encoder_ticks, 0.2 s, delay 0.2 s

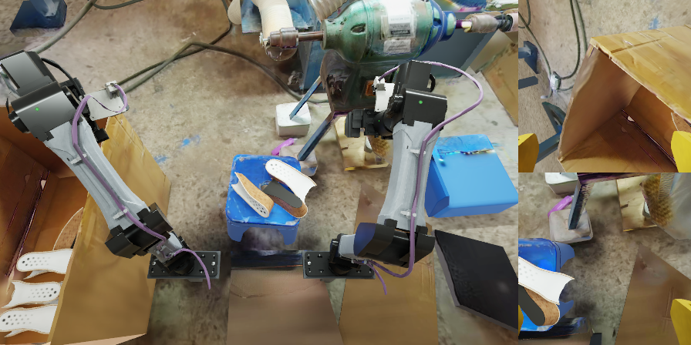R joints -14 77 97 -82 -7 -11, 278 -280 520, 48 0 -88, -2 -100 -2, 93. L joints 38 83 119 -86 10 97, 254 396 605, 60 26 -75, -66 -37 -65, 83. Camera -182 5 1137, 47 0 -88, 0 -100 0
1893,2925,3153,1113,1972,1926,93,2483,2990,3398,1071,2157,3151,83

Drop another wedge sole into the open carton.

1893,2925,3153,1113,1972,1926,93,2304,2935,3305,1062,2084,3139,84
